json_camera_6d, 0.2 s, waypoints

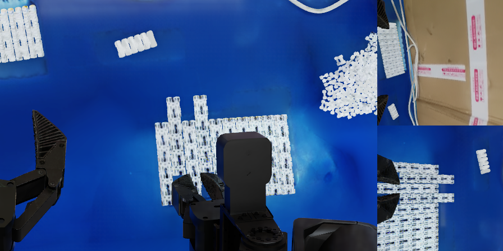R 11 72 849, -23 -30 93, 97 -7 22, 16. L -194 -26 628, -11 -73 67, 98 5 21, 95. Camera 847, 21 -13 -97
{"right": {"position": [0.011, 0.072, 0.849], "rotation": [0.004, -0.951, -0.309, 0.974, -0.067, 0.218], "gripper": 0.016}, "left": {"position": [-0.194, -0.026, 0.628], "rotation": [0.186, -0.677, -0.712, 0.977, 0.049, 0.208], "gripper": 0.095}}

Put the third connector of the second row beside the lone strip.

{"right": {"position": [0.012, 0.071, 0.846], "rotation": [0.003, -0.951, -0.309, 0.974, -0.067, 0.216], "gripper": 0.009}, "left": {"position": [-0.194, -0.026, 0.628], "rotation": [0.186, -0.677, -0.712, 0.977, 0.049, 0.208], "gripper": 0.095}}
